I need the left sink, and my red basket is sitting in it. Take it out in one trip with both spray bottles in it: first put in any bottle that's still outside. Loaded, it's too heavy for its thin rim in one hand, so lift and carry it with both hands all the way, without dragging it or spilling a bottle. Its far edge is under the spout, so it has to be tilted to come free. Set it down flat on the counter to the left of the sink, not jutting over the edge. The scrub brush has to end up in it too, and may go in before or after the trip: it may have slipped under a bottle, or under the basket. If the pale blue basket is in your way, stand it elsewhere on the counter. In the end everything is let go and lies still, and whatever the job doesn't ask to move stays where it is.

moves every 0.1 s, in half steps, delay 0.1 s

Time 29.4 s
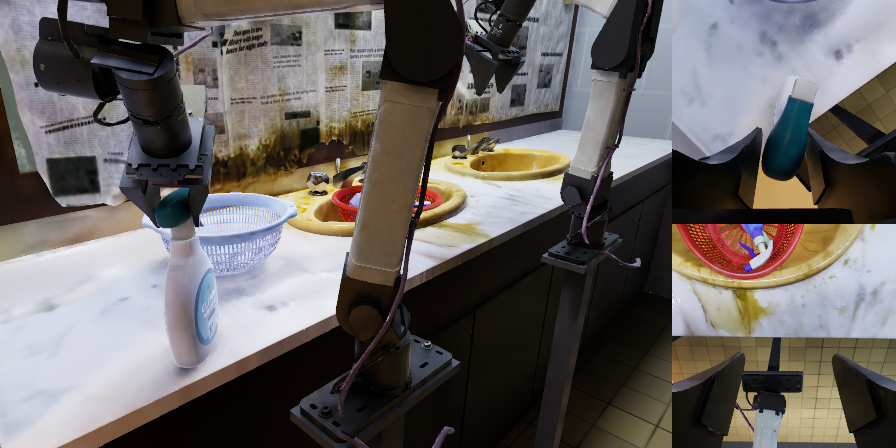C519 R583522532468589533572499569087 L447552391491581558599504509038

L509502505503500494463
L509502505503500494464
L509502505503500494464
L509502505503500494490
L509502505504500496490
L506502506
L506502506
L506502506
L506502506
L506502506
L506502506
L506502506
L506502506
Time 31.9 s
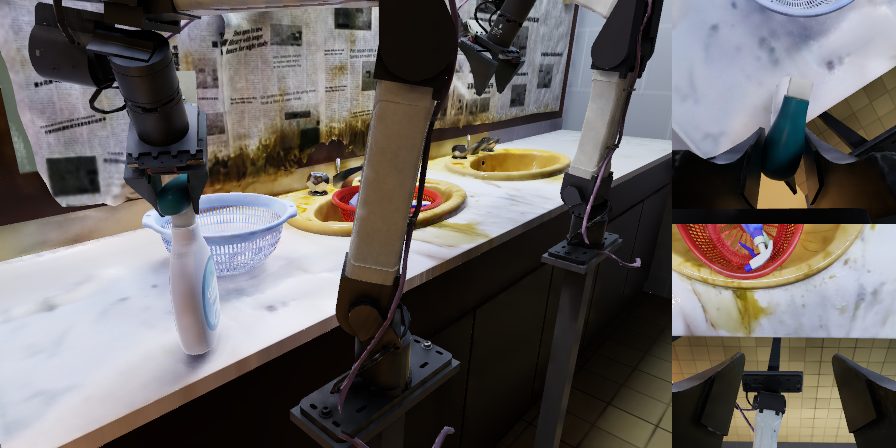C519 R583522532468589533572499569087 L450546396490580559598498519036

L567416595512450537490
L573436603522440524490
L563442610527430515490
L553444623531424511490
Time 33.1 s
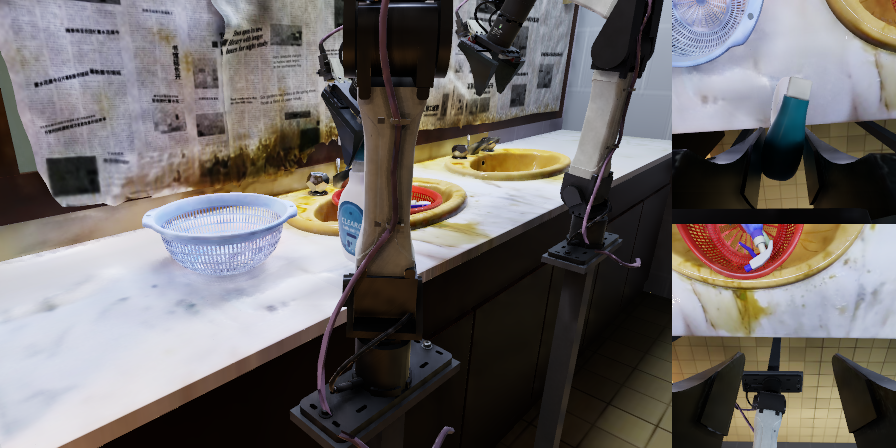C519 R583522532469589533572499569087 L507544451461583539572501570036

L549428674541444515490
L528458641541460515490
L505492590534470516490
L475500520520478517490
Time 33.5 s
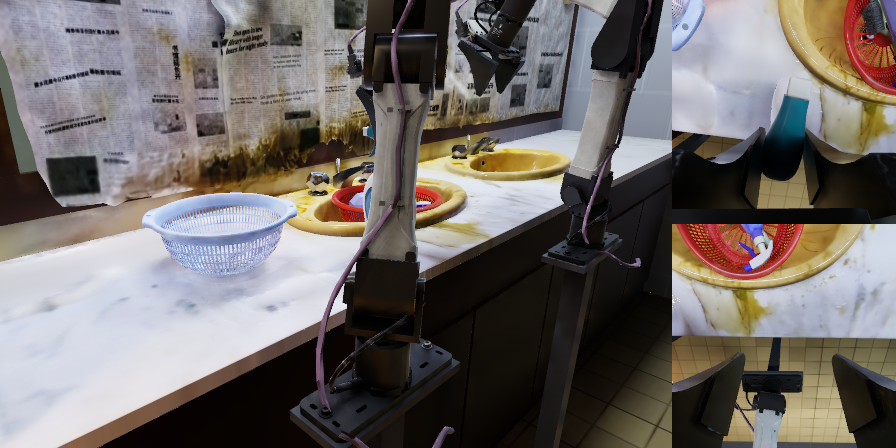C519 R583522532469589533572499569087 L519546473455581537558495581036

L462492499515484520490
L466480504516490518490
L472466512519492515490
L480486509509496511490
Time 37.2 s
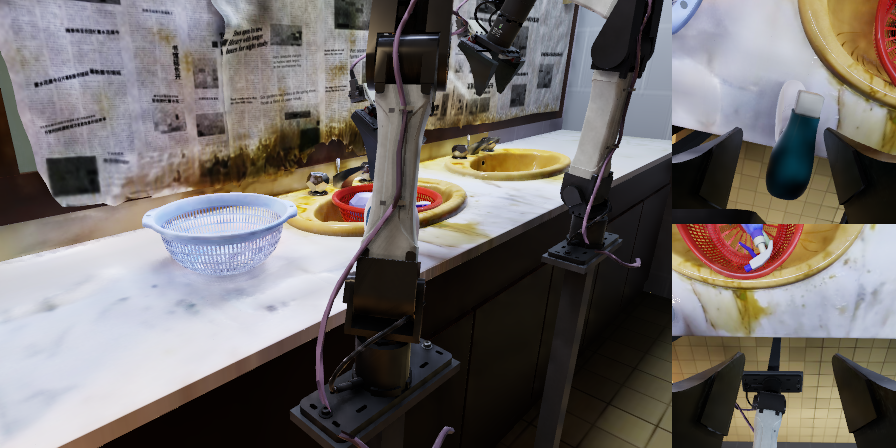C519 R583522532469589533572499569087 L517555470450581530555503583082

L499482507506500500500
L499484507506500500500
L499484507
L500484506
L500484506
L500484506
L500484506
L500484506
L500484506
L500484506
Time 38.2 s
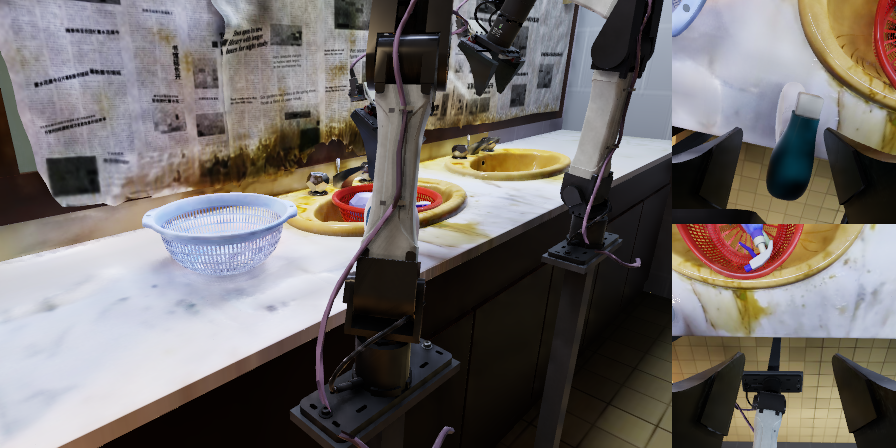C519 R583522532469589533572499569087 L517554470450581530555503583082

L499488504
L499492501
L499494499
L499494499
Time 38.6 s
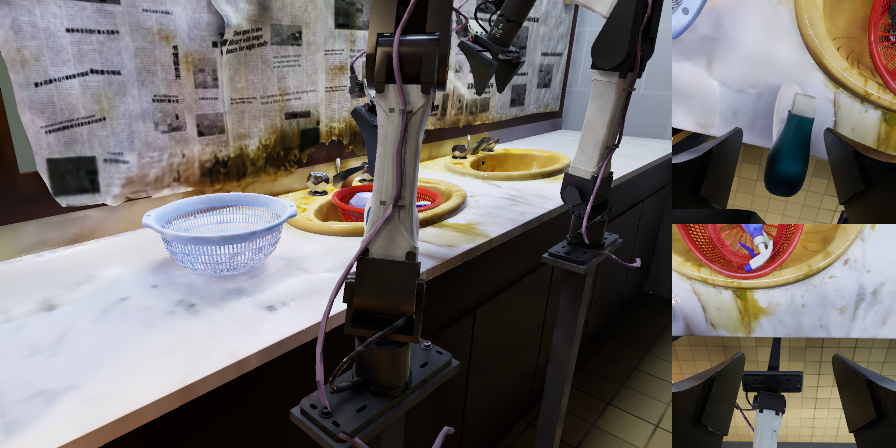C519 R583522532468589533572499569087 L517553471450581531555502583082

L499494499
L499494499
L499494499
L499494499
L499496499
L499496499
L500496500
L500496500
R485486527511510508500 L521466473508496491500
R473472554522520518500 L541436445515492484500
R456488508532522530500 L567404442526494475500
R445508453539522537500 L587386442532500472500
R439524399541516544500 L537426436521492473490
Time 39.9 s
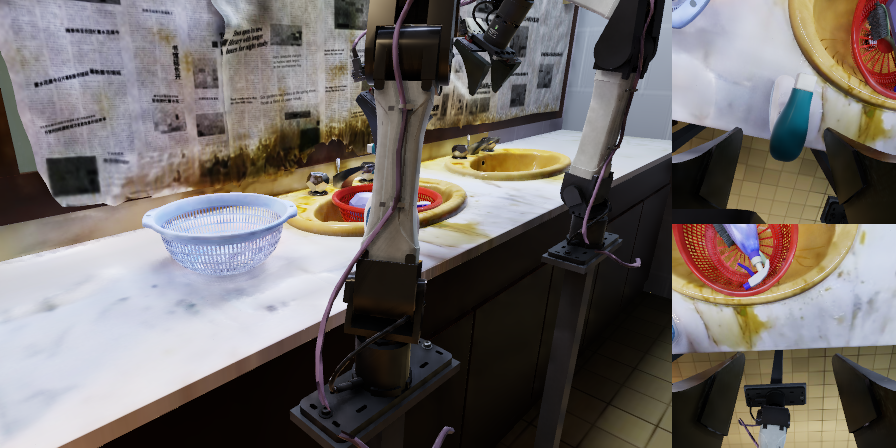C519 R578526530466585541576499565087 L523540466455579542553486584082

R433502394549516556500 L476472430509482476490
R422496405547518564500 L411514431500472480482
R412504410540518566500 L379532442497468483489
R405506409532516567500 L373538453501472484487
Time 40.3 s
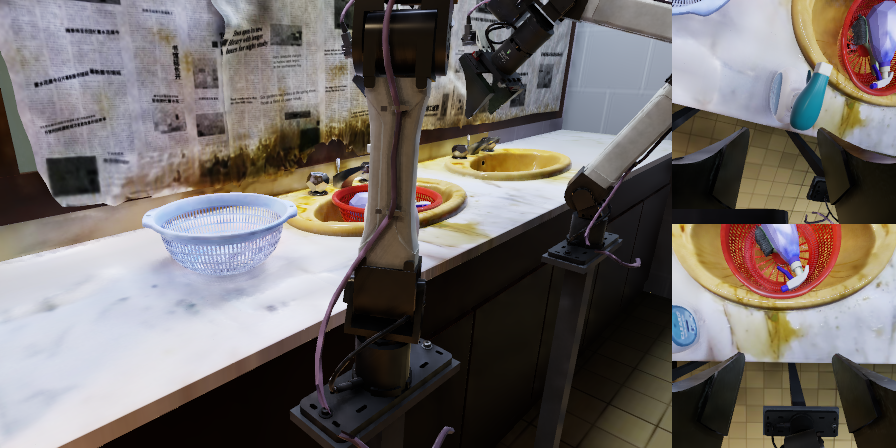C519 R567535502444564553569501573087 L508536454454580538536478590061

R406502407533518570500 L379542459505478486494
R405504400531516569500 L382546456508484489493
R404506394531516566500 L382546459510488490500
R413510394534514557500 L382548461513492493500
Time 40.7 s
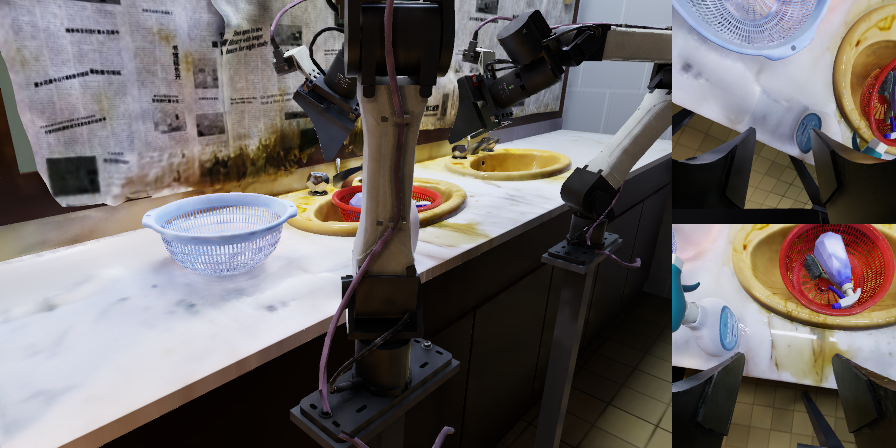C519 R555541483428543555562503579087 L487542444451581530519476595053

R421520391536510549500 L380552463513494495500
R435542388533504540500 L379554461514496497500
R442558384526498536500 L378552463516496498500
R460518426509500534500 L376560447510486496500
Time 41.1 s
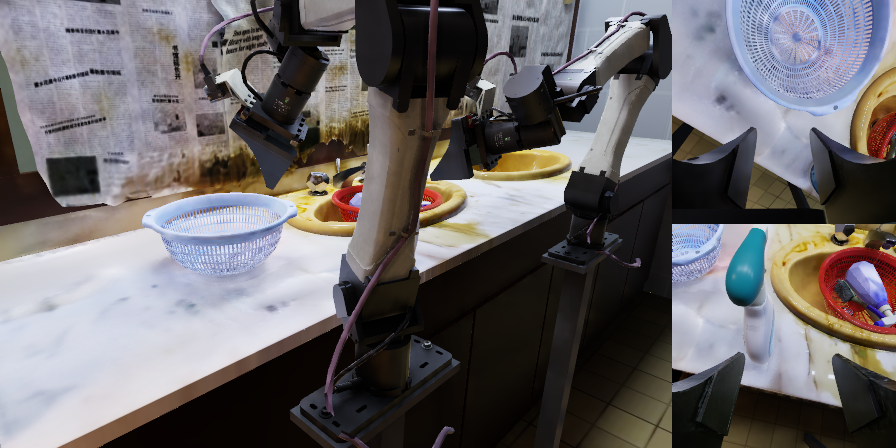C519 R542557459420522555554490583087 L461552429447582523501474597053

R475482465496504530500 L376570436503478494500
R487454496491510527500 L421552463503488494500
R494458506493510519500 L466538498504502496500
R499470507496508513500 L501526525504514496500
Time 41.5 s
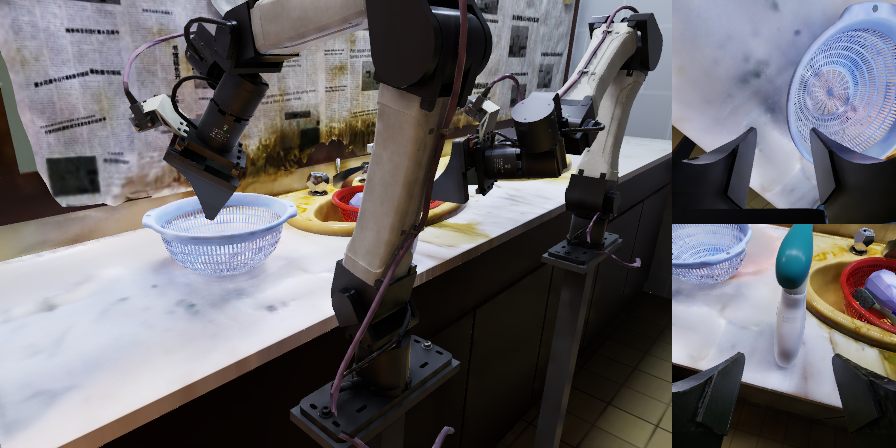C519 R540557456418516555555496583087 L448557419445582515488475596053

R500474506497506509500 L508520527506514497500
R500474506497506509500 L508520524504512496500
R500474506497506509500 L509522522504512496500
R500474506497506509500 L510522521503512494500
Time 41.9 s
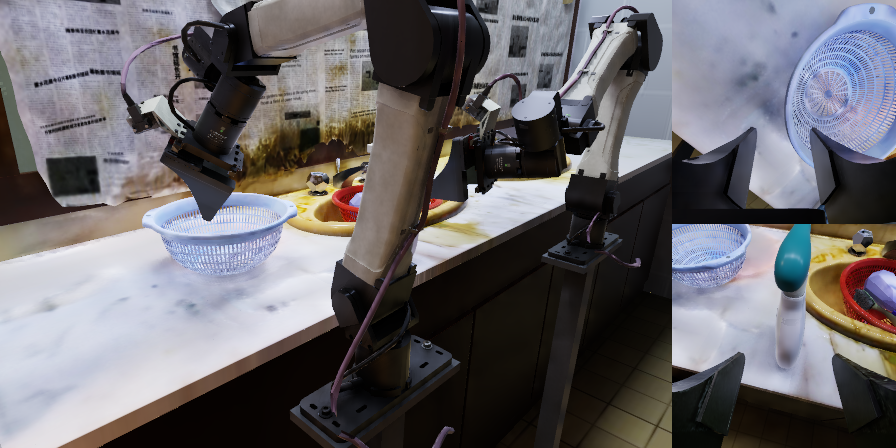C519 R540557456418516555555496583087 L447557420445582516489474596053

R500474506497506509500 L510522521503510494500
R500474506497506509500 L510522521503510494500
R500474506497506509500 L510522521503510494500
R499476504497504509500 L510522521503510494500
R499482501497504506500 L510522521503510494500
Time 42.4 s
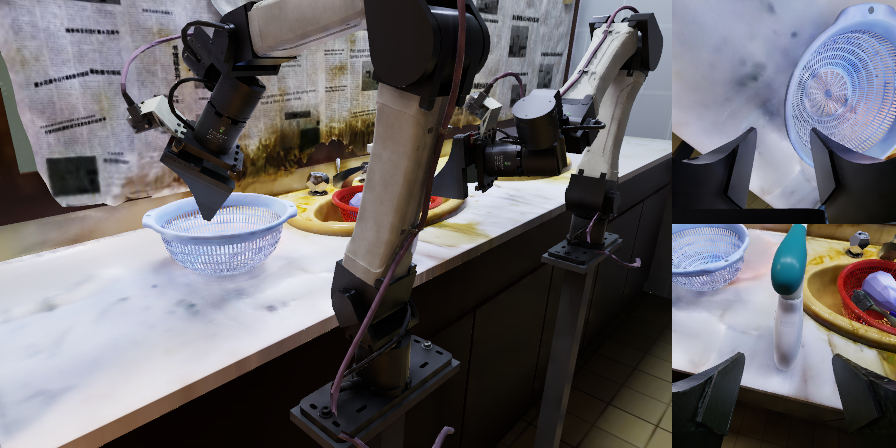C519 R541555457419515556557497582087 L447557420445582516489474596053

R496488499 L510522521503510494500
R497492497 L510520518503510494500
R497494497 L506514514501508496500
L503506508
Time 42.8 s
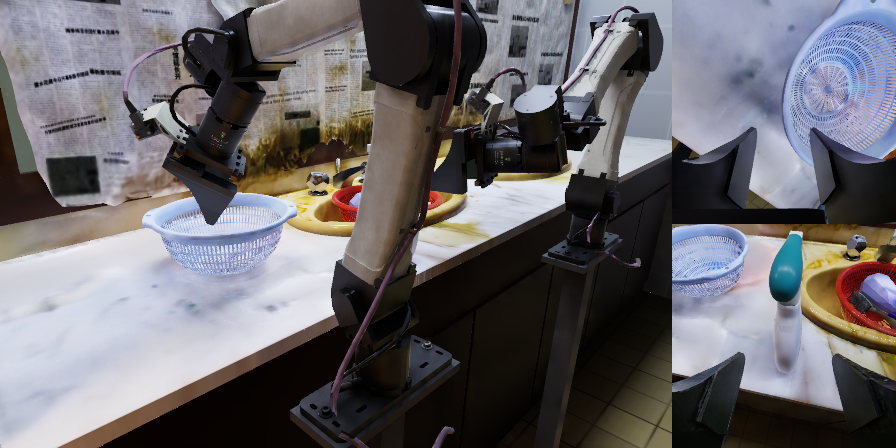C519 R540554457419513557558499582087 L448559422448583519492473596053

L502500507
L502500504
L502502504
hold
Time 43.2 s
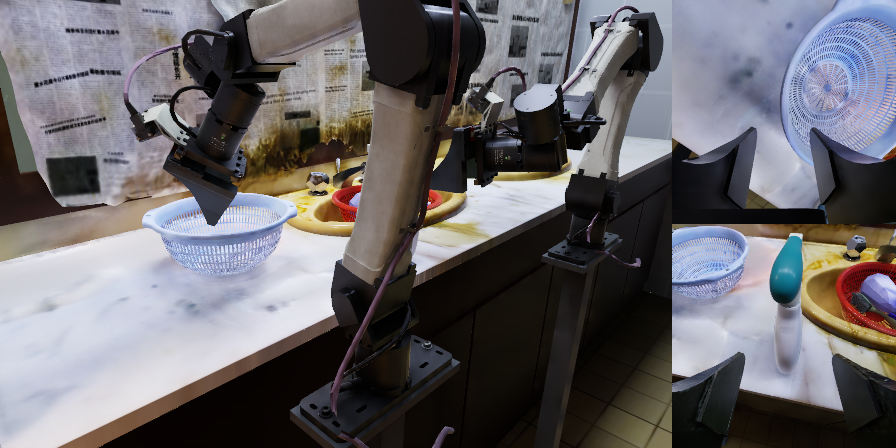C519 R540553457419513557558500582087 L448559422448583519492473596053

hold
R501504501
R501504501
hold
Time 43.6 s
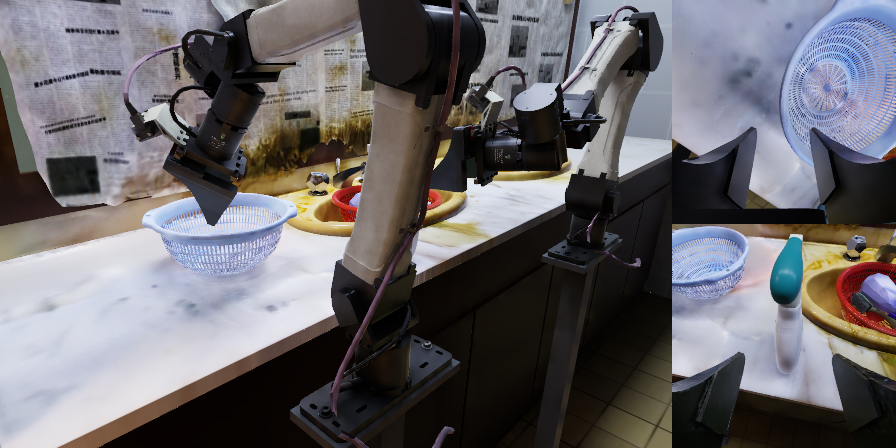C519 R540553457419514557558499582087 L448559423448583519493473596053

hold
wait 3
R485528507 L493526504501504499500
R469554515503500500500 L485550510501510499500
R466566518 L482556513501510499500
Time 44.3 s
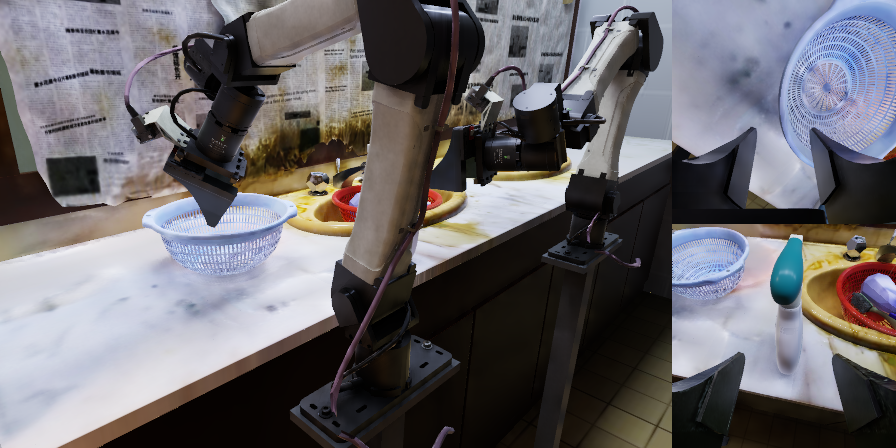C519 R539554458420513559559500581087 L449563423449584520495474596053

R461578521503498500500 L475556517503510503500
R454568519500496506500 L468548519506508506500
R459550514497494509500 L469532515507504507500
R455548518499494507500 L471532516506502506500
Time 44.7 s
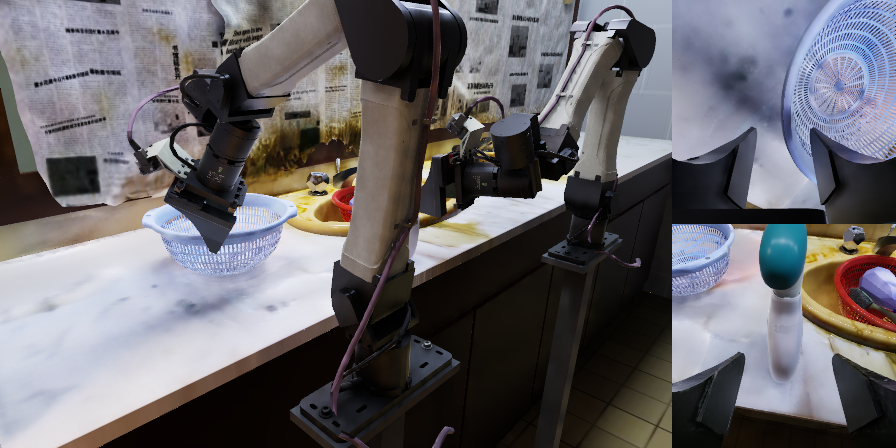C519 R533568463423512562562495578087 L447574426452585523501475597053

R450540521496492510500 L472532518506498506500
R438540527496492510500 L475524512506498506500
R440534525497490509500 L482512505504496504500
R449516512496488510500 L484496502504496504500
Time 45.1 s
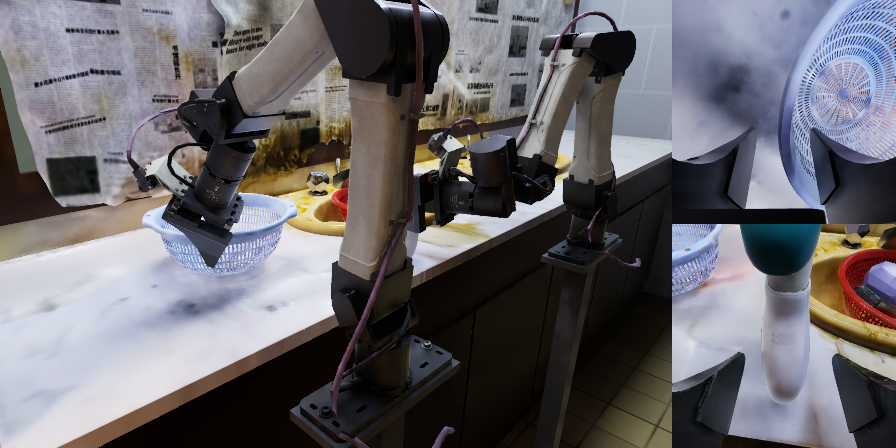C519 R527575469424512564564495577087 L446579427451584523501474597053

R452504504495488511500 L484490502504496504500
R453500502496488510500 L487492499
R456504502497488509500 L489494497
R463508504497488506500 L490494496
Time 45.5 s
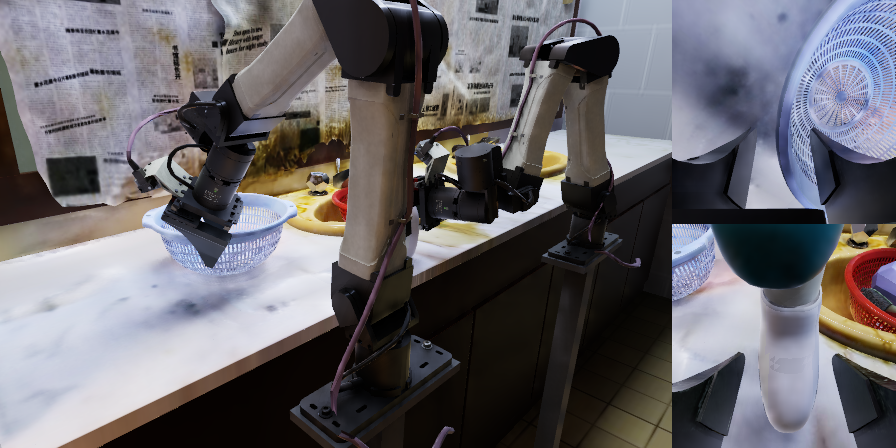C519 R522577471424510564564498577087 L445579428450583524502473596053

R469506501499488504500 L490494496
R470502499497490506500 L490494496
R480504498499492504500 L490494496
R490508499500494500500 L490494496
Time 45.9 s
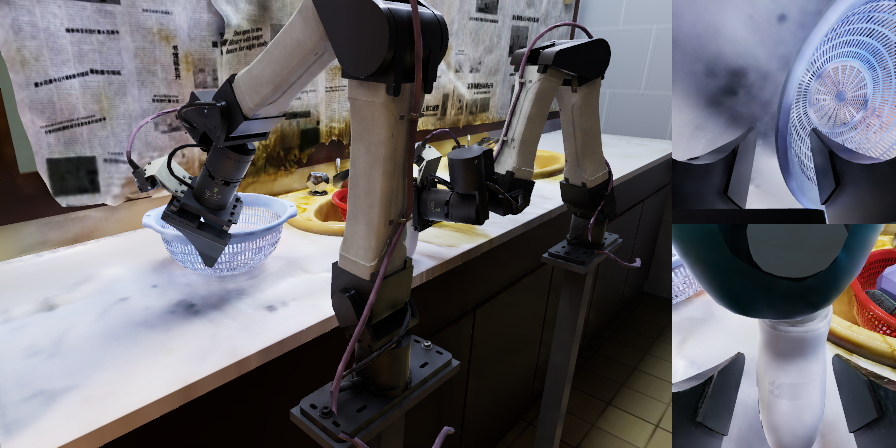C519 R519578473423510563564499577087 L445579428450583524502473596053

R499512499 L490494496
R499510499 L490494496
R499510499 L491494497
R497510497500494500500 L494494500
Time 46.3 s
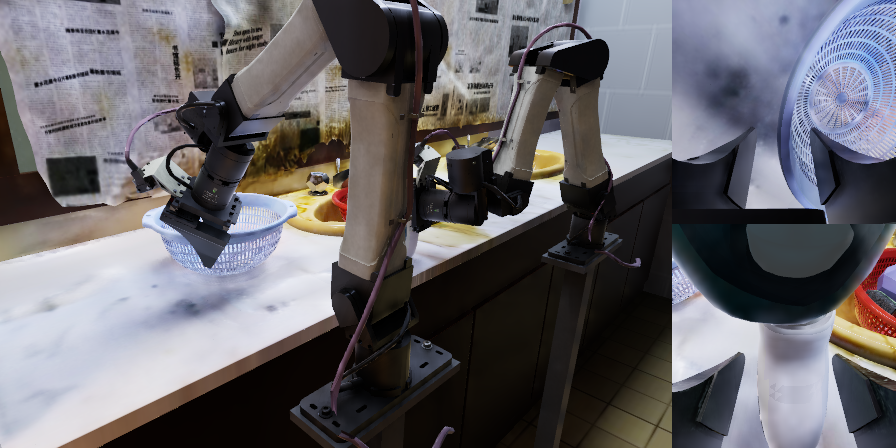C519 R519578473423510563564499577087 L444579427450583524501473596053

R497510497500494500500 L496494502
R497510497500494500500 L497494503
R497510497500494500500 L497494503
R497510497500494500500 L497494503
R499508499501494499500 L497494503
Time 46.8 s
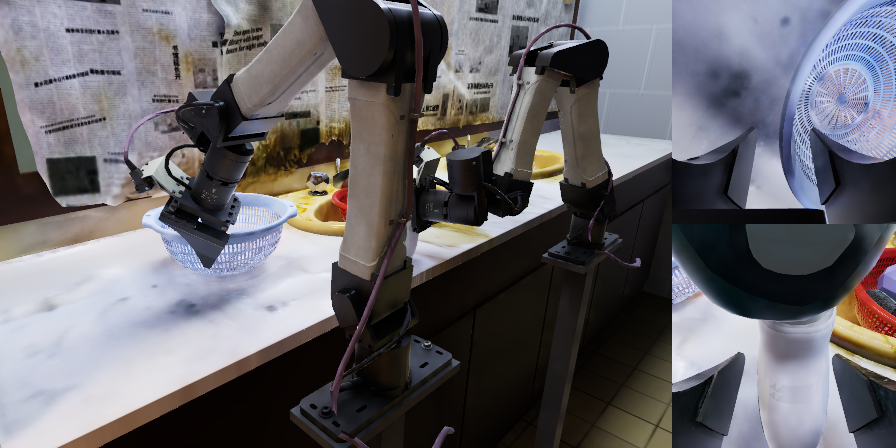C519 R519579473423510563564499577087 L444579427450583524501473596053

R500506500 L497494503
R501504501 L497494503
R503506503 L497494503
R503506503 L497494503
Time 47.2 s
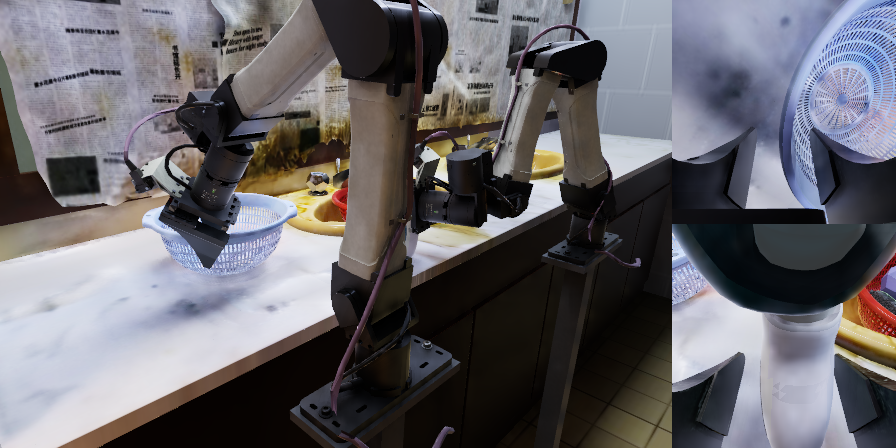C519 R518578472422510562563499578087 L444579427450583524501473596053

R503506503 L497494503
R503506503 L497494503
R503506503 L497494503
R503506503 L499496501
R503506503
R503506503
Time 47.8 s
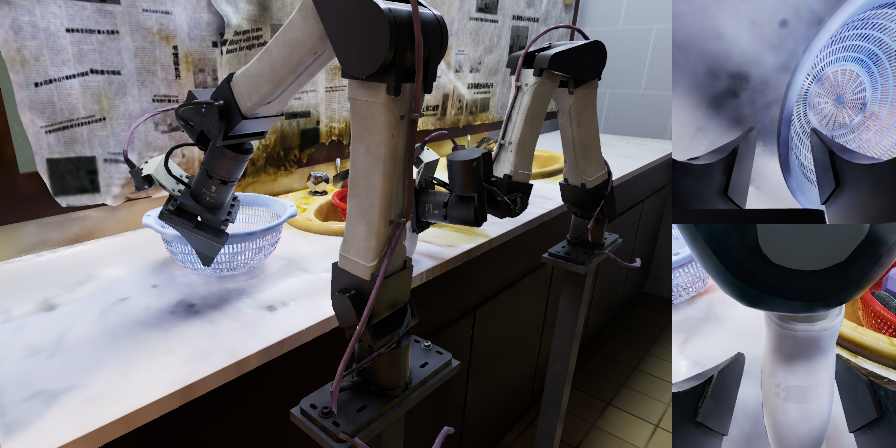C519 R518579472422510562562499578087 L444578428450583524501473596053

R503504503
R504504501
R503504503
R503504503
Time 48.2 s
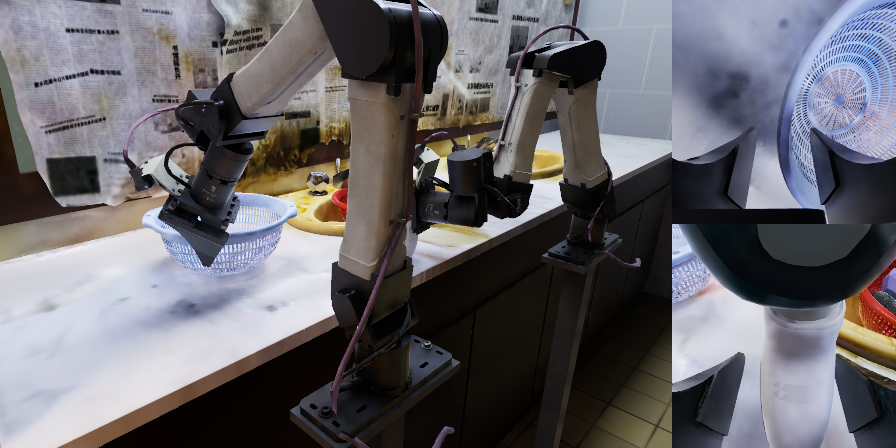C519 R519579472422510562562499579087 L444578428450583524501473596053

R501504501499500499460 L500500500499500501460
R501504501499500499460 L500500500499500501460
R501504501499500499460 L500500500500500500462
R503504500500500500460 L501500501500502500486
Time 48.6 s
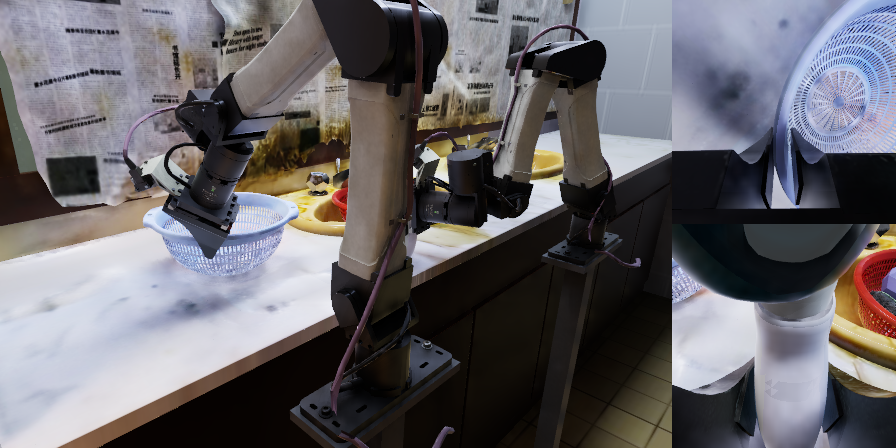C519 R519579473422510562562499579046 L443577428449582525500471596012

R503504497501500499460 L504504496496502499489
R503504497499500499460 L506506494496502499489
R503504497500500497460 L506506494496502499489
R503504497 L506504494
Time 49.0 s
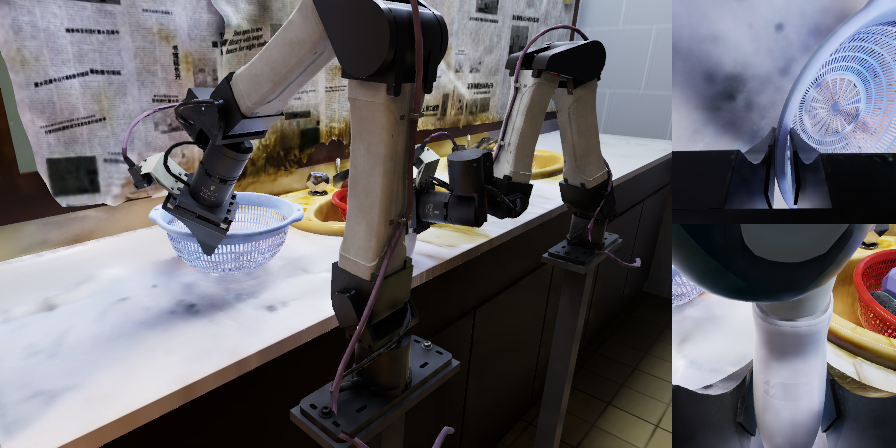C519 R519579473422510562562499579046 L443577429449582525500471596012

R501504499 L506506494
R503504497 L506506494
R503504497 L506506494
R503504497 L506506494
R503504497 L506506494
R503504497 L506506494
R503504497 L506504494
R503504497 L506504494
R501504499 L506506494
R501504499 L506504494
R501504499 L506504494
R501504499 L506504494
R500464494497500500490 L513464490
R498426493493500504490 L518426487498500496490
R494386497485494507490 L487398490504492501490
R482350502475490515490 L449380501511484508490
R491354544473492499490 L398418477510464510490
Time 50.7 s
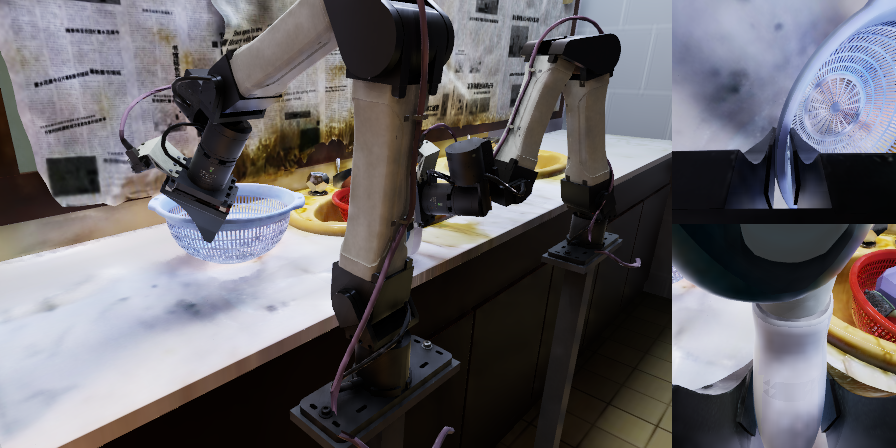C519 R521573473421517559559496581046 L441566428448582525499470595012

R502376590477500478490 L365466450503448503490
R524416625482502452490 L350510431498438493490
R538448631486500437490 L349526427497434492490
R543480619483496425490 L333504443506440503490
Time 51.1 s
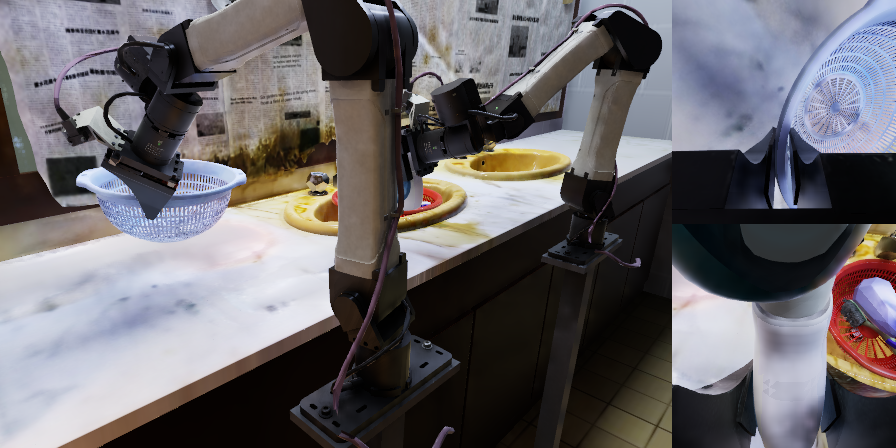C519 R523560493430539560562492578046 L418562420443581510474470592012

R545492612481494424490 L314478460513444518490
R533490610480494428490 L352512475512458517490
R525492610480496431490 L405562481507470510490
R500498616482498444490 L464592488501484499490
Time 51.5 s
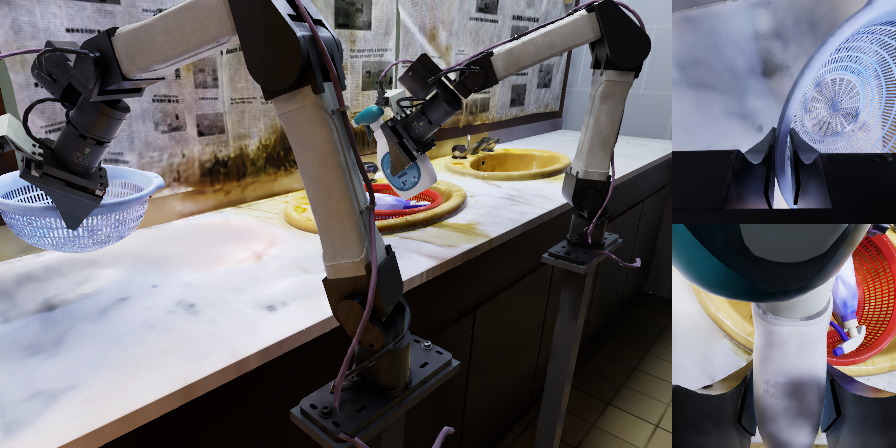C519 R531562513456571555559477577046 L395564413438579499456466583012

R480500622486498456490 L491594495498490496490
R460518614494498475490 L497568494500492497490
R454536603500498486490 L494540494500492500490
R458556576504496496490 L490522496500492503490
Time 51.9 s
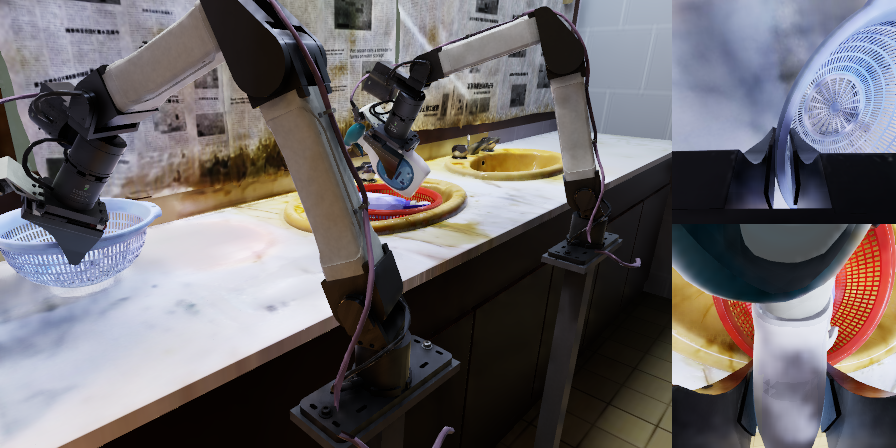C519 R530571531478585547556471578046 L397575412443582497453471584012

R456564560509494505490 L494524492497494500490
R454562553512494511490 L494524492497494500490
R456564555512496514490 L496524493497494500490
R467560546510498510490 L496524493497494500490
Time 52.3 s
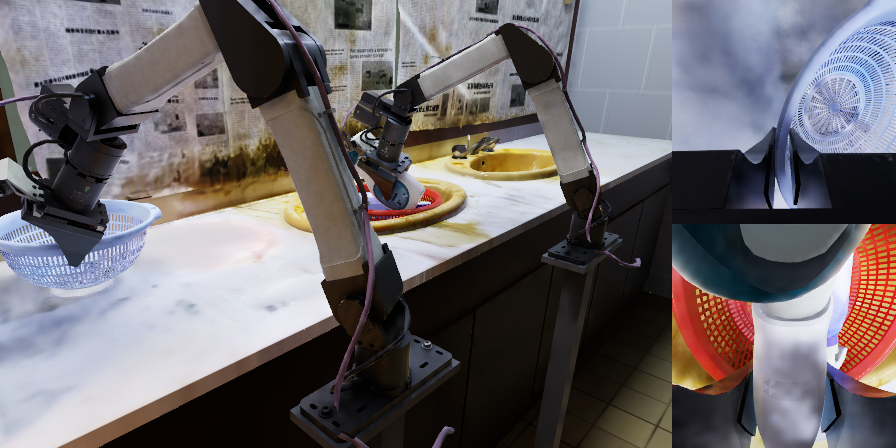C519 R528585535481587545553471580046 L397575412443582496453471584012

R481562537506500503490 L496524493499494499490
R493546521503498500490 L496524493500494500490
R500532508500498497490 L496524496500494500490
R500522497497496497490 L497524497500496500490
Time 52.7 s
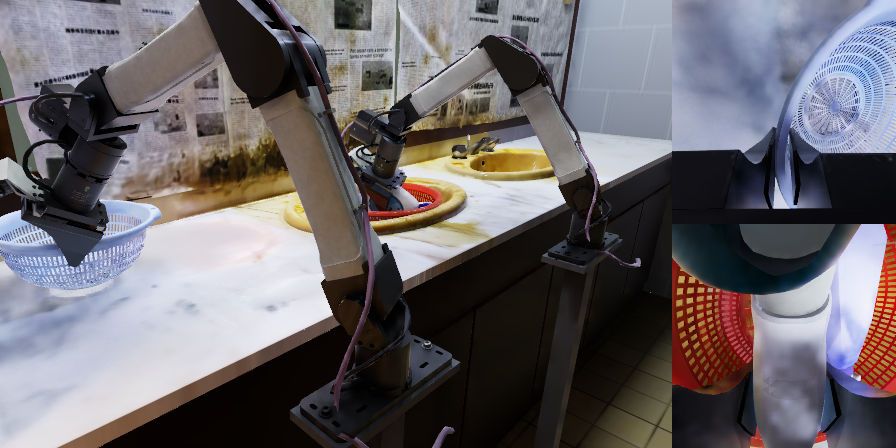C519 R527594539481587545553470579046 L397576412443582496453471584012

R503524489491496495490 L497522503501500499490
R503524489493496496490 L497522503
R504520490493498496490 L496522502
R503516491494498497490 L497522503
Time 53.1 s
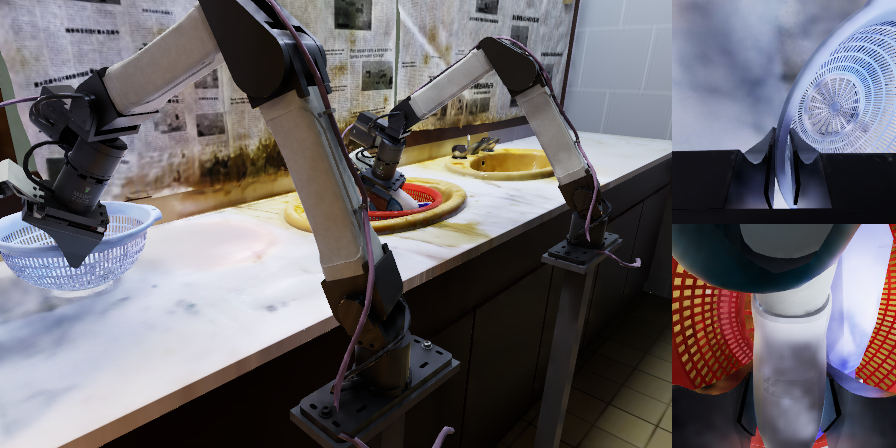C519 R527595539481587545552470580046 L397576412443582496453471584012

R503516491494498497490 L497522503
R503516491494498497490 L497522503
R503516491494498497490 L496522502
R503516491494498497490 L497522503
R503514491494498497490 L497518503
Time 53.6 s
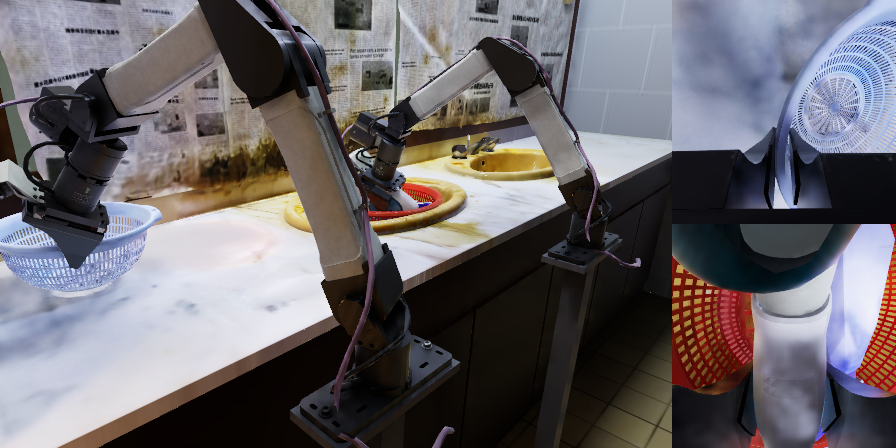C519 R527595539481588544552471580046 L397576412443582496453472584012

R503512491 L494514503
R504510493 L494514503
R504508493 L494514503
R504508493 L494514503
